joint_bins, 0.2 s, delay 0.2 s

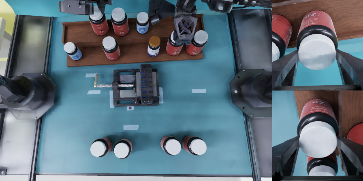R joints -31 8 9 -1 73 -28, 200 -141 140, -2 -2 -100, 100 -5 -1, 47. L joints 43 11 -3 0 82 138, 277 164 183, 0 2 -100, 10 99 2, 48. Camera -133 4 676, 22 3 -97, -1 -100 -3

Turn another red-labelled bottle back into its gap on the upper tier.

129 129 131 128 125 129 127 127 128 132 128 124 127 125
